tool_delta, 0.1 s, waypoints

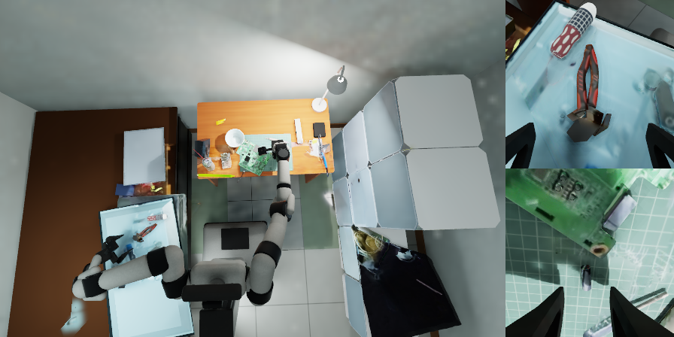R 139 1440 368, 2 100 -1, -12 2 99, 34. L -629 1351 -112, 56 69 46, 63 1 -78, 82. Camera 1465, 0 98 19, 100 0 0

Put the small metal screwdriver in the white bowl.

R508500510500501500501 L500500499500501499501
